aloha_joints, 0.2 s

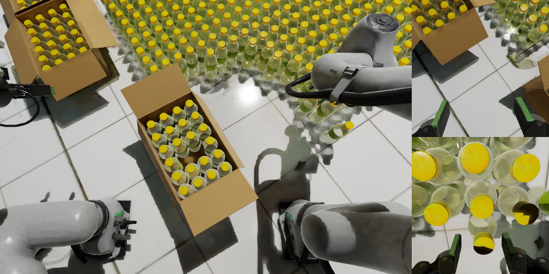R joints 9 -6 -15 -144 -4 139 59, 453 -431 173, 0 -2 -100, -87 -50 1, 60. L joints 5 -63 7 -161 2 127 10, 349 446 403, 48 1 -88, 1 -100 0, 91. Camera 59 -45 929, 28 4 -96, 1 -100 -4
[0.081, -1.099, 0.119, -2.806, 0.044, 2.211, 0.172, 1.00, 0.162, -0.096, -0.256, -2.512, -0.063, 2.418, 1.035, 0.66]

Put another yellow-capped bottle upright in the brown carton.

[0.081, -1.099, 0.119, -2.806, 0.044, 2.211, 0.172, 1.00, 0.165, -0.095, -0.258, -2.537, -0.038, 2.446, 1.022, 0.67]
